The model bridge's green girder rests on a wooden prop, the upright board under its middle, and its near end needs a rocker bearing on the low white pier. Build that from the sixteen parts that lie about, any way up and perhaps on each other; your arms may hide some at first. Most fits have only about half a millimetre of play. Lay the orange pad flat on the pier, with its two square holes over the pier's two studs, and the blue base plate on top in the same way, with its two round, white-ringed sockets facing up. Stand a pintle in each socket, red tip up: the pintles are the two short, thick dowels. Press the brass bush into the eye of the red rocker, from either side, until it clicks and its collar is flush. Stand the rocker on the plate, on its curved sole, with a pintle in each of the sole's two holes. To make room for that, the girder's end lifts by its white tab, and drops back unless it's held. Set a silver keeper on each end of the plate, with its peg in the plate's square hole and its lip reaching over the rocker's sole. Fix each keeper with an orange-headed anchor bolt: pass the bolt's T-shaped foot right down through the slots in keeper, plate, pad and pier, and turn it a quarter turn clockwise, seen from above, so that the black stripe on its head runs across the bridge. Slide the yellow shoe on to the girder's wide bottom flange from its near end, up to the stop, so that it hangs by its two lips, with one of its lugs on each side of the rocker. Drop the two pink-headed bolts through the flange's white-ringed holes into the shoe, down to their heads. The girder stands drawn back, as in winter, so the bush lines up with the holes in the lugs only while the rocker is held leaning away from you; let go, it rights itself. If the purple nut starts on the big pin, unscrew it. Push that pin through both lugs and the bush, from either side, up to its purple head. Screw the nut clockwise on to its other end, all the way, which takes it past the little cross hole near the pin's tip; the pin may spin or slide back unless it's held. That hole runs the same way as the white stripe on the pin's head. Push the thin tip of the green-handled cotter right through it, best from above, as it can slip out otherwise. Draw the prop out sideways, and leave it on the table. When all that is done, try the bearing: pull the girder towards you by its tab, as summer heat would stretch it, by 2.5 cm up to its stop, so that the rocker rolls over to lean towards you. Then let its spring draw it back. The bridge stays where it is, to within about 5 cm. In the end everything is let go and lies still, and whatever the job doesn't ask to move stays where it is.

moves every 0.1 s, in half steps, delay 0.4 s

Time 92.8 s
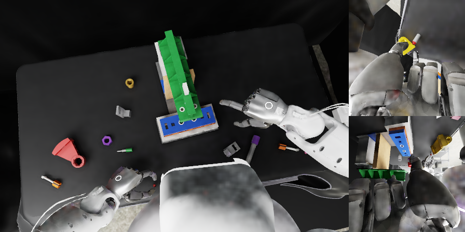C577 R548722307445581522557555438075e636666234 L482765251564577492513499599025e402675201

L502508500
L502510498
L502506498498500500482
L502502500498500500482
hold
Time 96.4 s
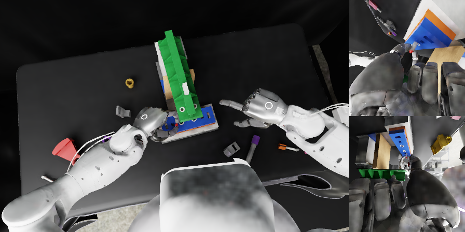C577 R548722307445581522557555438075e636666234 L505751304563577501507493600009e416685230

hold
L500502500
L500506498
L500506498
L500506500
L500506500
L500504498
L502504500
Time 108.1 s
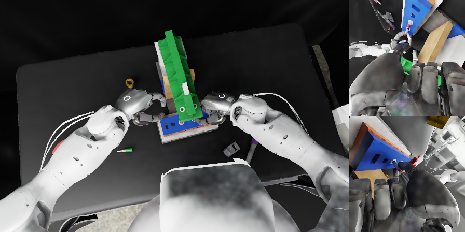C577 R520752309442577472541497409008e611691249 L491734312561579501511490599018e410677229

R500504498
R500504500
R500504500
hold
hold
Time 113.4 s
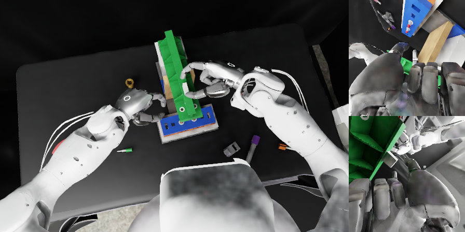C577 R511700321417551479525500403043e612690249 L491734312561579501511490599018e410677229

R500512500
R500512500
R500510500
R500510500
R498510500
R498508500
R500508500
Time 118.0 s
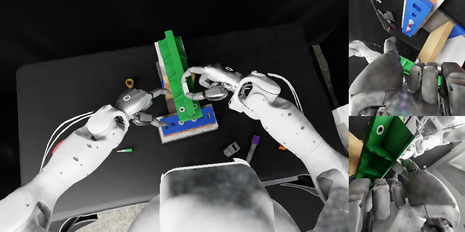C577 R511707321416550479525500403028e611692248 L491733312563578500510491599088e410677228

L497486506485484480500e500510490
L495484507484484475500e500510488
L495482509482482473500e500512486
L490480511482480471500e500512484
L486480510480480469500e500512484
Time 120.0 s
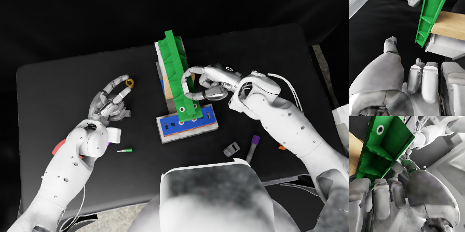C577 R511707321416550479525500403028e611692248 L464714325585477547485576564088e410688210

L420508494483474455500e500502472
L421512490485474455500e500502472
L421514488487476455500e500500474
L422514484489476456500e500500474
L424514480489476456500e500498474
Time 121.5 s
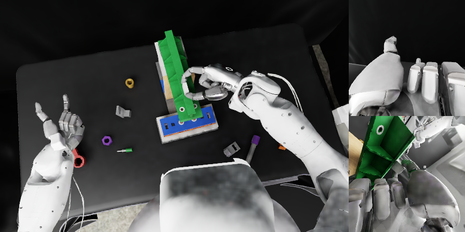C577 R511707321416550479525500403028e611692248 L403722316478456587555568548088e410689189

L467508481499488482500e500494488
L472506484500490484500e500496490
L478504485500492486500e499496492
L482502487500492488500e499496492
L489502492501494492500e501498496
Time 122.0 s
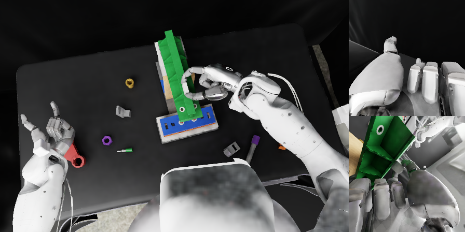C577 R511707321416550479525500403028e611692248 L391724309456465583562555556088e410688185

L492502497e500500498
Le500500500
hold
hold
hold
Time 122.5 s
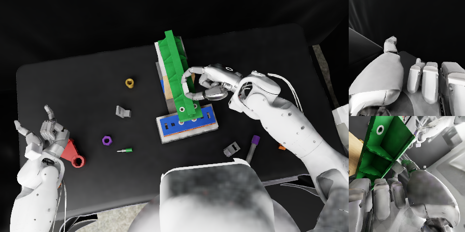C577 R511707321416550479525500403028e611692248 L386725306447470579564548561088e410687183

hold
L501504496499500496500e500498498
L504520488496498485500e501500494
L510540477494494473500e504502488
L513556468492490462500e507504483
L518566460489488454500e509504479
L525570453487488450500e510504477
L530572450490486448500e510502475
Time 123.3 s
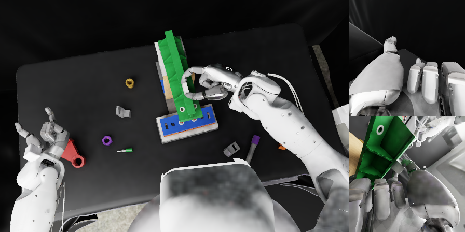C577 R511707321416550479525500403028e611692248 L386729304443476578566543561088e411687182

L532568450490486448500e512502475
L533556454491488452500e510500477
L531546458492488460500e509500479
L525534467494490471500e506500485
L515520482496494483500e503500492
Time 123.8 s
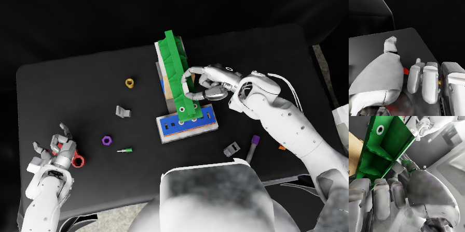C577 R511707321416550479525500403028e611692248 L392746293431513571572516567088e413687177

L505506495499498494500e503500496
hold
hold
hold
hold
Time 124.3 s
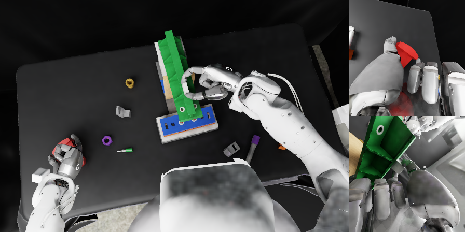C577 R511707321416550479525500403028e611692248 L398755285432536564568500573088e415688173

L500512500
L498524502
L497524504
L497512504
L497510504
L497516504e516520502
L500510502e516518500
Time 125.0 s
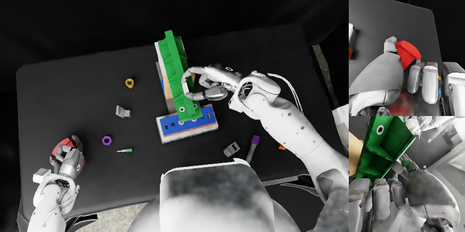C577 R511707321416550479525500403028e611692248 L398758285432536564568500573088e416689173

L500510500
L498510502
L500506502500500500474
L500502502500500500474
L500500500500500500492
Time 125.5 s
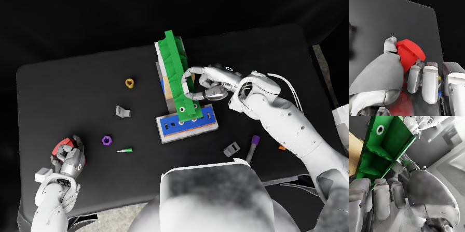C577 R511707321416550479525500403028e611692248 L397762285432536564568500573088e418693175

L500500500500500500495
L500500500500500500495
L500500500500500500495
L500488500500500500505
L500478500
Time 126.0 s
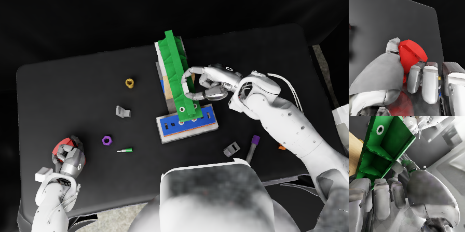C577 R511707321416550478525500403028e611692248 L397763286432536564568500573072e418693175

L498474500
L498472500
L498472500
L498482500
L498494500e507506495
Le509508495
hold
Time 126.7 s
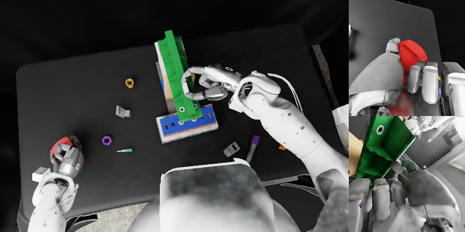C577 R511707321416550478525500403028e611692248 L397757286432537564568499573072e417691173

hold
hold
R500494502496500499500
R499490504494500499500
R497484508490500497500
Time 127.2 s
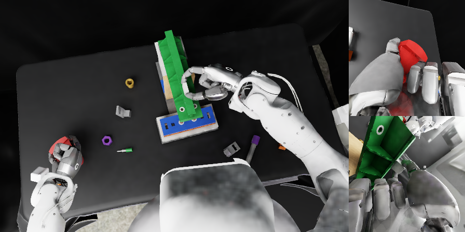C577 R511707321416550478525500403028e611692249 L397756285432537564568500573072e418691172

R497478510486500496500
R496476512486500496500
R496478514486500496500
R496480512486500496500
R496482512488500496500
R499490508
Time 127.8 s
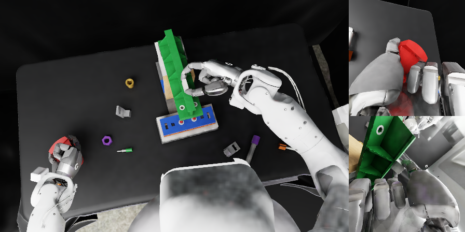C577 R510704322417550475525492403028e610691251 L397756286432537564568500573072e418691172

hold
hold
hold
L502500500e500500500
L501496504501502504500e500500500
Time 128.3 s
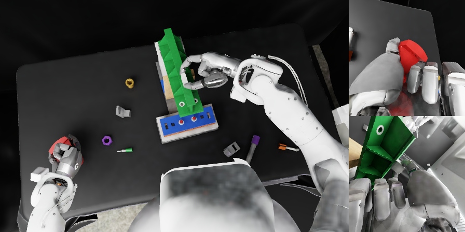C577 R510699325419550469525481405028e607689255 L397756286432536564568500573072e418691172

L503492509502506510500e502502502
L504486515506508515500e501504504
L505482519507508517500e501506506
L507478523507510521500e503506507
L512472526509512524500e503508507
L516468529512514526500e503508509
L520464531514516530500e502508510
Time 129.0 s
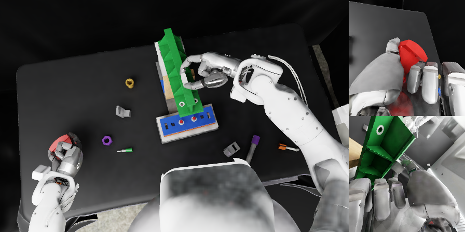C577 R510699325419550469525481405028e607689255 L398753288432528568572504570072e418691173

L523460534513518532500e504510511
L529458535515520535500e504510513
L537458534515522535500e504510513
L541456535517522537500e504510513
L548454534517522537500e504510515
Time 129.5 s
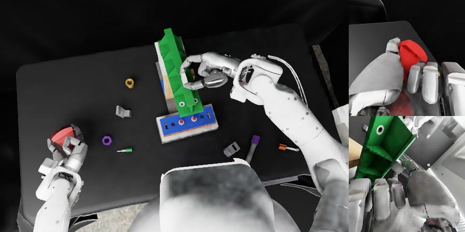C577 R510699325419550469525481405028e607689255 L401746295437507578578515561072e419693175

L552454530517524537500e504510515
L556458529518526539500e506510515
L559460525518526539500e506510515
L561462521517524537500e504510515
L562466518517524535500e504508515
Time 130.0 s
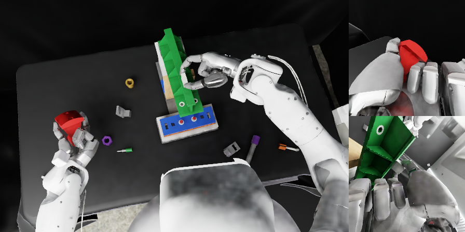C577 R510699325419550469525481405028e607689255 L412734304458476588580535548072e420696178

L563472514517524535500e504508515
L561476511515524535500e504508515
L557480509513522534500e504508513
L554484506511520532500e504508513
L550488504512520528500e504506513
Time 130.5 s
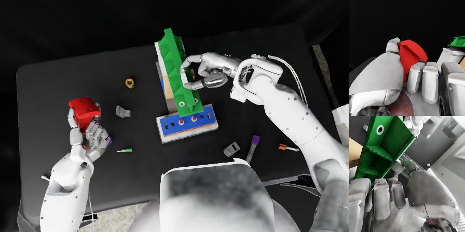C577 R510699325419550469525481405028e607689255 L431723311498451587572559535072e421699183

L544492503511518524500e502506512
L538494502509514522500e502504510
L532496501507512519500e503504509
L526496500506510515500e503504507
L518496501504506511500e501502504
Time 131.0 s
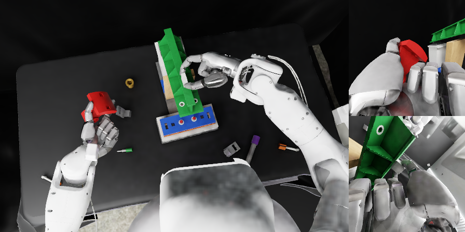C577 R510699325419550469525481405028e607689255 L446720312531446578558576529072e422700186

L510498500503504507500e499500504
Le500500502
hold
hold
hold
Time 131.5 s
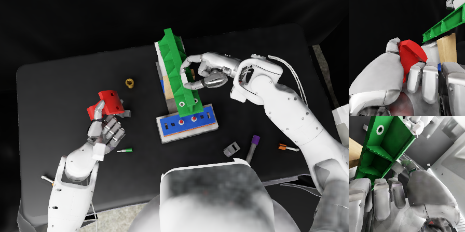C577 R510699325419550469525481405028e607689255 L453719312546448573549583528072e423701188

hold
L502500500e502502500
L508502501501502504500e502502502
L518504501503506509500e501502504
L529504498504508513500e501502506
L535506497506510517500e503504509
L541510498507512521500e504504511
L549512497508516526500e504506513
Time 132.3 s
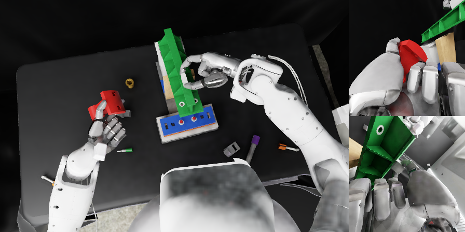C577 R510699325419550469525481405028e607689255 L454719312548449571547584528071e423701188

L553512496510518528500e504506515
L558514493512518530500e504506515
L562518491513520532500e506506517
L562520491515522535500e505506519
L562522489514524539500e505506521
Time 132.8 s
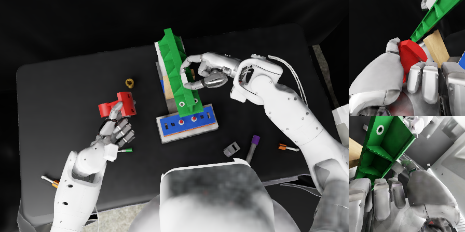C577 R510699325419550469525481405028e607689255 L466722311567457561532590528071e424703191

L563524487516524539500e505506521
L561524487518524539500e507504521
L559526487520526541500e507504523
L557528486522526544500e507504523
L550528487524526544500e507504523
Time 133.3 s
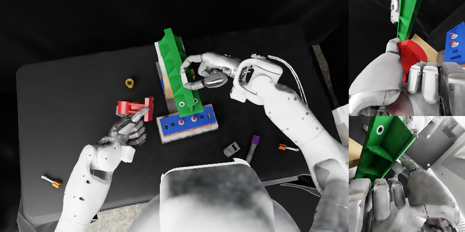C577 R510699325419550469525481405028e607689255 L482729308589478539507593536071e425704196

L547528487524526542500e507504523
L542528490524526542500e506502525
L538526492524526542500e506502525
L531524495526524542500e507502523
L527522496526522542500e507500523
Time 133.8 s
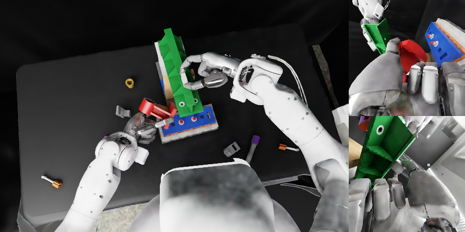C577 R510699325419550469525481405028e607689255 L497737304598512514482581556071e426705202

L522518499526522540500e505500523
L518516503527522538500e507500523
L516512504525520534500e507500521
L515510506523518532500e505500519
L513508508523516532500e505498519
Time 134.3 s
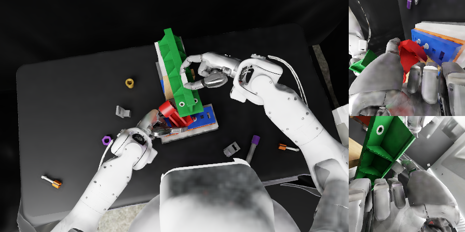C577 R510699325419550469525481405028e607689255 L506745302586550500469554578071e428705209

L509504509522514528500e504498517
L507502509519512523500e504498515
L507500509517510521500e504500513
L505498509515508519500e504500511
L505498507512508514500e503498509
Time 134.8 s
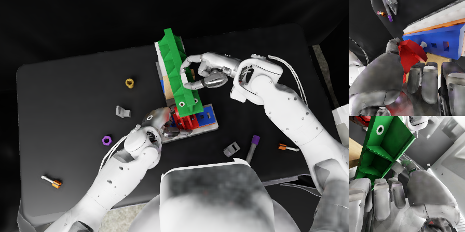C577 R510699325419550469525481405028e607689255 L509748304565576501471524593071e429705214

L503498505509506509500e501500506
L501498504505502505500e502500502
Le502500502
hold
hold
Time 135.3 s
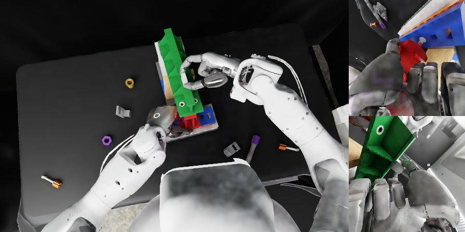C577 R510699325419550469525481405028e607689255 L510749306551586507477506597071e430705217

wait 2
L502502500502498498500
L502504500502496498500
L502506500502496498500
L502506500505496497500
L502508500505496497500e517516478
L502506500e519518479
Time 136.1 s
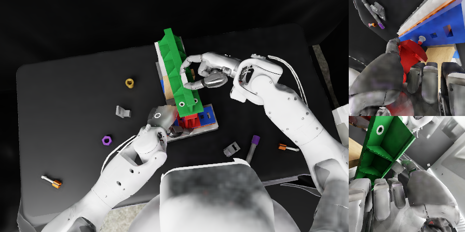C577 R510699325419550469525481405028e607689255 L510749306550586509477504597071e430705217

L503502496
hold
hold
hold
hold
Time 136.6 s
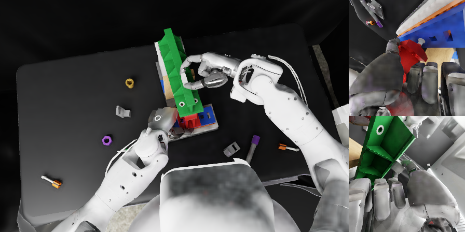C577 R510699325419550469525481405028e607689255 L510750306552585513474502596071e433708213

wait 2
L500502500
L500504500
L500504500e516512486
L500504500e520514485
L502506498
L502504500
L502504500
L500504500
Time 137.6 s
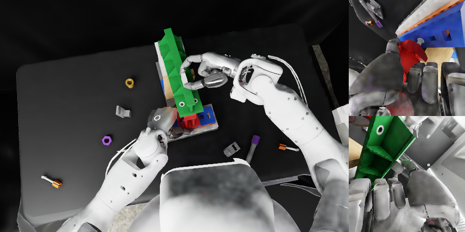C577 R510699325419550469525481405028e607689255 L510751306552585513474501596071e435709212

L500504500e516510488
L500504500e520512485
L502506498
L502504500
L502506500
